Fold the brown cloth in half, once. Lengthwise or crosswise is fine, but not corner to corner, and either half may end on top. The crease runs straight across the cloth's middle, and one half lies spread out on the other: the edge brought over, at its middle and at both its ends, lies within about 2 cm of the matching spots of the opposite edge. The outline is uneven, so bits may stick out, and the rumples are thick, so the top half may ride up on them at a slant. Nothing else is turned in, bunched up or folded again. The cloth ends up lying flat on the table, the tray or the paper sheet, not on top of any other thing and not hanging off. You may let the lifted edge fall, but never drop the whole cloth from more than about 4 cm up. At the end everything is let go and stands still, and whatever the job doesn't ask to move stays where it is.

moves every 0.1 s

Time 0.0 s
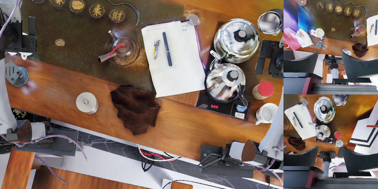C580 R599761321504589545599502488087 L407758340506586550599499490087

L513503492500504500494
L525507485499509501494
L535506479501512501500
L526499483503509501500
L525498483504508501493
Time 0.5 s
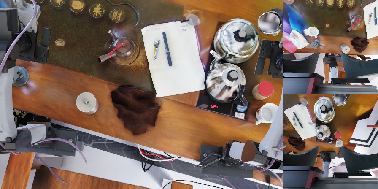C580 R599761321504589545599502488087 L417762334512588545597498476080

L528502483503509501493
L534506480502511500500
L524502485503507500500
L524502485503506500494
L527504484503507500494
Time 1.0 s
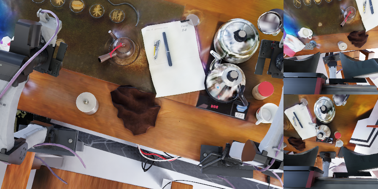C580 R599761321504589545599502488087 L429766326518589542592499461071

L533506480503510500500
L523503486503506500500
L523504486503506500494
L527506485503507500494
L533508481502509499500
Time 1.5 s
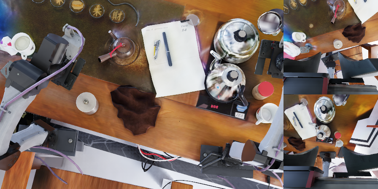C580 R599761321504589545599502488087 L442770317523590538584501446065

L523504486502505499500
L523505486502505499493
L527507485502507499493
L533510481502509499500
L524506487502506499500
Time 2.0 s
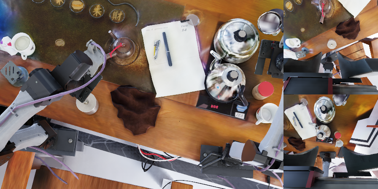C580 R599761321504589545599502488087 L454775309528590533575501434058

L523508487501505499494
L527511486501507499494
L533515482500509500500
L525512487500506500500
L525513487501506500494
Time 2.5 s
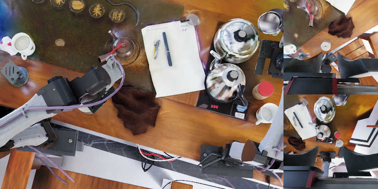C580 R599761321504589545599502488087 L465779302532590529565501424051

L528514486501508500494
L533518482500510500500
L525515487500507501500
L524515486500508501494
L528516485501509500494
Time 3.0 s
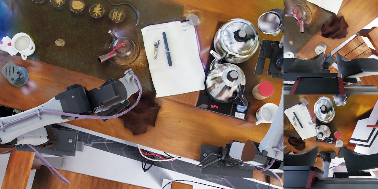C580 R599761321504589545599502488087 L476786295535590524554501416043

L532521481500511500500
L523518486500508501500
L522518486500508501493
L526520484500510500493
L530525480499513500500
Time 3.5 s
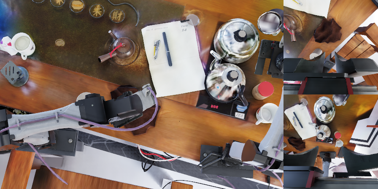C580 R599761321504589545599502488087 L487794289538591519542501409035

L521521484499511501500
L519522484499511501495
L523524482499512500495
L525529480499514501500
L518526483498512502500
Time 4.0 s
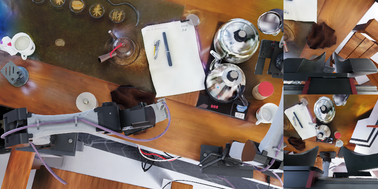C580 R599761321504589545599502488087 L496804283539591513530501405031

L514522486499508501500
L513519488499505500500
L512519488499503500500
L509518490
L508514492
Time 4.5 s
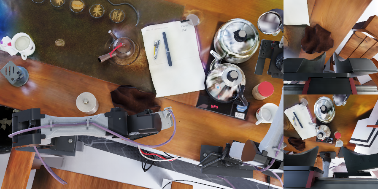C580 R599761321504589545599502488087 L500812279538592511525501403031

L507511493
L507510493
L507510493
L507510493
L506511494
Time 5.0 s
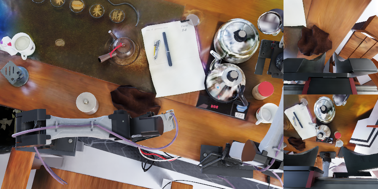C580 R599761321504589545599502488087 L501815277538592510524501403031

L505508495
L504506496
L504503497
L504503498
L503503498
L503503498
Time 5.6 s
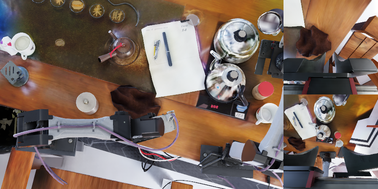C580 R599761321504589545599502488087 L502816277539592510524500403031

L502502498
L501501499
hold
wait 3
L501510500
L502520500
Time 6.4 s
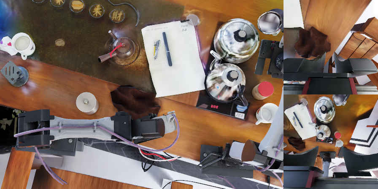C580 R599761321504589545599502488087 L503818276540591510525500403031

L499529499
L497531499
L497520500
L497517501500499501500
L499515501
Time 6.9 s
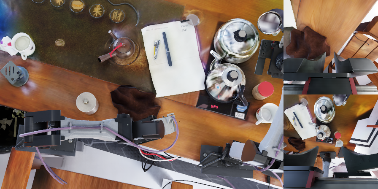C580 R599761321504589545599502488087 L504828276540591510525499403031

L498517501
L497514501
L498511501
L499509501
L498510501
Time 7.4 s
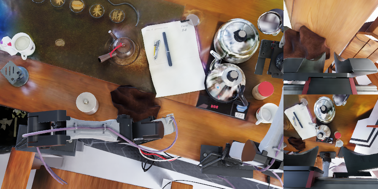C580 R599761321504589545599502488087 L503832276540591510525499403031

L497510501
L498509501
L498509501
L497508501
L496508501
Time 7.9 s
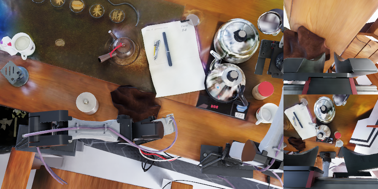C580 R599761321504589545599502488087 L504834276541591510525499403031

L495508500
L495508501
L495508501
L495508501
L495508500
L495507500
L495507500
L495507500
L495507500
L495507500
L495507500
L495505500500499503469
L495503500500499503469
L495503498498500503487
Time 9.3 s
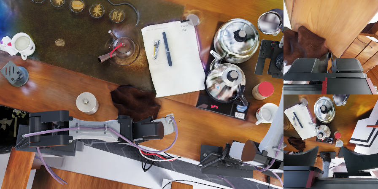C580 R599761321504589545599502488087 L504834277541591512526501403009

L496501498499500502492
L496501498499501502492
L496500498499501502492
L496497498
L496493498
L496484498500500500492
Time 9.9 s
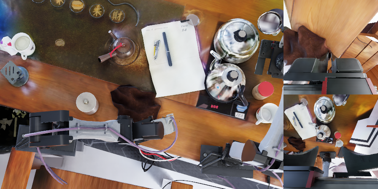C580 R599761321504589545599502488087 L504834277540591512526501403009

L498475498501500497492
L499460500499499492492
L502446503497497487492
L502435509493496483492
L500433513490495482492
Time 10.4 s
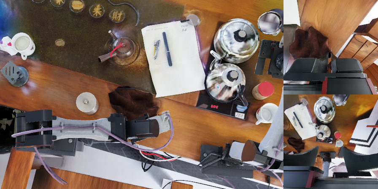C580 R599761321504589545599502488087 L501823278545589511529497404009

L500451510491496486492
L502467502494499490492
L502479496496501494492
L502482498497501495492
L502482499498501495492
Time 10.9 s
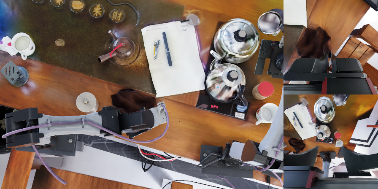C580 R599761321504589545599502488087 L501817280550586508531490405009

L502482500498501495492
L503483500499500495492
L503487500499500496492
L503492500
L503495501
